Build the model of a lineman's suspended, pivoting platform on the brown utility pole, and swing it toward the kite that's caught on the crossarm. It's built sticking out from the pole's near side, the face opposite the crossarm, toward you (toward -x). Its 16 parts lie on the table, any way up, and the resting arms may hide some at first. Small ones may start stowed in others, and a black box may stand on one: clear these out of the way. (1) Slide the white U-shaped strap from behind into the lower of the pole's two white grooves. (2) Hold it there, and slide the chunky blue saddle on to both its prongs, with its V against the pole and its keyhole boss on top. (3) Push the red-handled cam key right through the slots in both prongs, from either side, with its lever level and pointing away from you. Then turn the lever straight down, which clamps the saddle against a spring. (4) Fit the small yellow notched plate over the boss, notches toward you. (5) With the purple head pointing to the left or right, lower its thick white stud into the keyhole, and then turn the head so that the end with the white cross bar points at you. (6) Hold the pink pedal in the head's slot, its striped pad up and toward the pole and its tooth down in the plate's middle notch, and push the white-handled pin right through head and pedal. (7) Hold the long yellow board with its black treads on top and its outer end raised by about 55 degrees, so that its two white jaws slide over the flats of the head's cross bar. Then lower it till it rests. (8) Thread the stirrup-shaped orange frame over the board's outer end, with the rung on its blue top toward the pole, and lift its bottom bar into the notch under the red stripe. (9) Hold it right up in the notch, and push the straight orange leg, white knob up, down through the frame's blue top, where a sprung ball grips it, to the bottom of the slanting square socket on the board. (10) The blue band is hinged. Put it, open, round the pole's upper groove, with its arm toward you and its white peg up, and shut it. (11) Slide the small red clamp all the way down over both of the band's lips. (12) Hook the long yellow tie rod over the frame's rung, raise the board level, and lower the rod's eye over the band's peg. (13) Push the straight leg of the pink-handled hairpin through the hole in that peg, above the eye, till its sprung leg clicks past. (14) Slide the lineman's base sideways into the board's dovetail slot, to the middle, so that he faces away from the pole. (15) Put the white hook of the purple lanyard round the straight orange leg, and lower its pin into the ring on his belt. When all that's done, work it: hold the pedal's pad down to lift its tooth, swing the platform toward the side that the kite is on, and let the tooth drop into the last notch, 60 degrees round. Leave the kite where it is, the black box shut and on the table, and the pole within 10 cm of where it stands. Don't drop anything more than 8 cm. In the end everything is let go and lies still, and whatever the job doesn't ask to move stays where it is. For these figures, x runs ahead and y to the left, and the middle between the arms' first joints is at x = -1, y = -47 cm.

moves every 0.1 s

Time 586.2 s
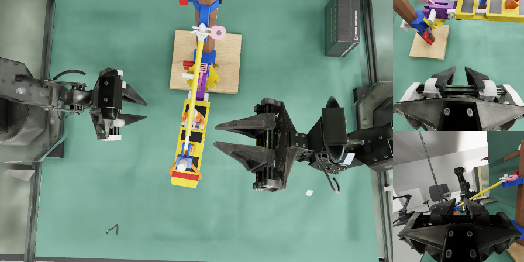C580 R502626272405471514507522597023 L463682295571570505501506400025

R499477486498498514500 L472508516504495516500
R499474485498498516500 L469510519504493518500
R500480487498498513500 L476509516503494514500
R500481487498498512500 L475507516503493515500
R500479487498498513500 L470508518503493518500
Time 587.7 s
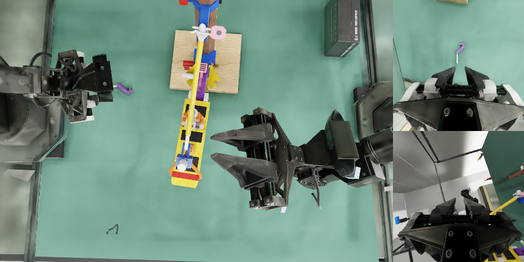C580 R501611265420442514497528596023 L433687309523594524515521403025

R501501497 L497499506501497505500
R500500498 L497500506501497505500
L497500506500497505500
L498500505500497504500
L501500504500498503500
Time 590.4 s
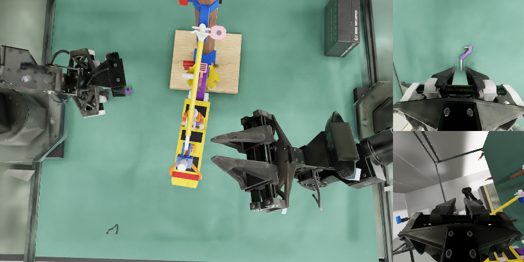C580 R501611265420442513496527596023 L436698315521594526516523404025

L494509499
L493506498499499501493
L493504497499499501493
L493504497499499501495
L493504497
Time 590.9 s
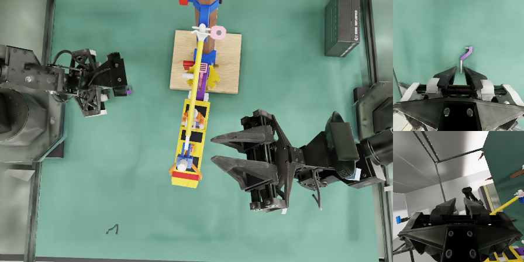C580 R501611265420442513496527596023 L436699316520594526517523404019

L493503497
L495502498
L497501499500500501495
L499500499500500500495
hold
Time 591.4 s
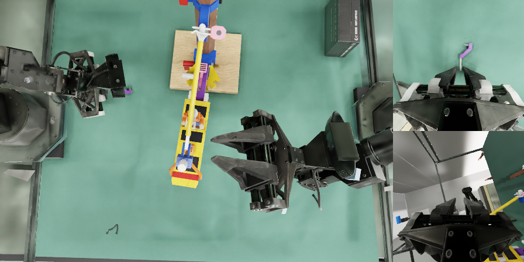C580 R501611265420442513496527596023 L434700315519595526517523404015

hold
hold
hold
L500500500500500500492
L500500500500500500492
hold
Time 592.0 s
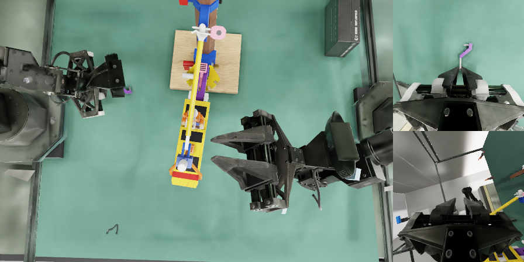C580 R501611265420442513496527596023 L434700315519595526517523404004

hold
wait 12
L500490499
L501479499
L508466494498499496500
L516458488495497492500
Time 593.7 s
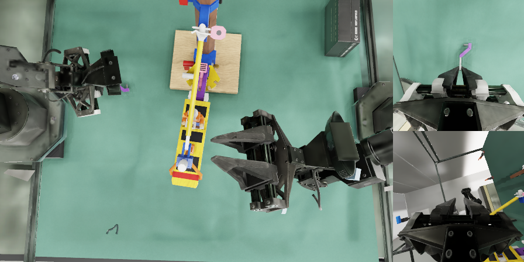C580 R501611265420442513496528596023 L434692314520595525519521404004

L524455480492493488500
L528455474490491485500
L530455471489491483500
L531454471488491482500
L531453470488491483500
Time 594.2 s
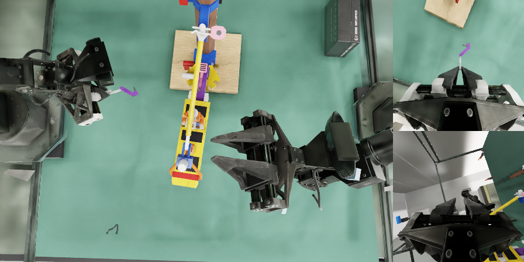C580 R501611265420442513496528596023 L444675303537592514535500406004

L531453470488491483500
L531453470489492483500
L531452470489492482500
L530452470490492483500
L530451470490492482500
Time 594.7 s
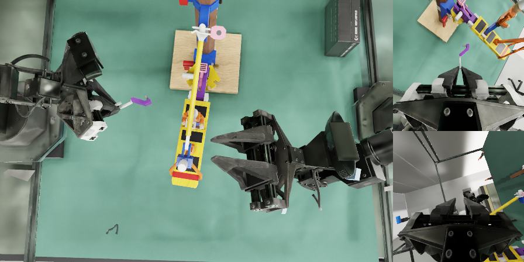C580 R501611265420442513496528596023 L455657290556582506547473416004

L531451470490492482500
L530451470490492482500
L530450470491493482500
L530450470491493482500
L530451469492493482500
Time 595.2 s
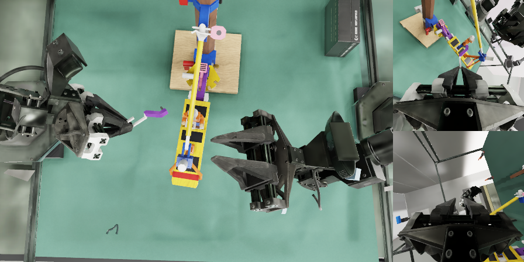C580 R501611265420442513496528596023 L467638277574567503551447432004

L530451469492493482500
L529451469492493482500
L529450470492493482500
L527453472493493483500
L525455474494493484500
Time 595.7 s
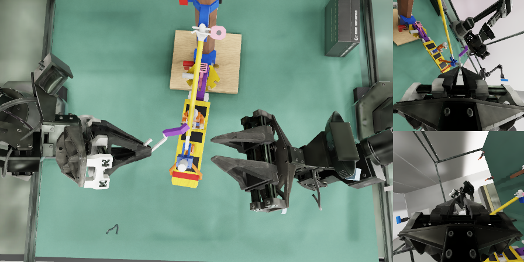C580 R501611265420442513496528596023 L478621265587548506544425451004

L521460478496494486500
L519464481497496488500
L519474488498497491500
L518481493499498493500
L516486496500498495500
